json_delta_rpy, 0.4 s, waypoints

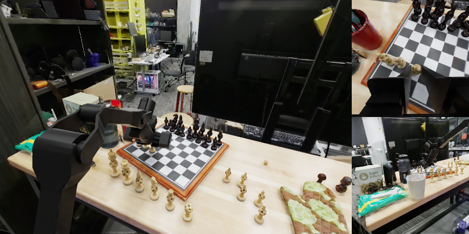R 526 83 67, 57 9 -82, 16 -99 1, 17. Camera 13 -218 524, 82 31 -48, 38 -93 4

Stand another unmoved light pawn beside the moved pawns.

{"arm": {"position": {"x": -3.6, "y": -12.2, "z": 27.5}, "grip": 0.00}}
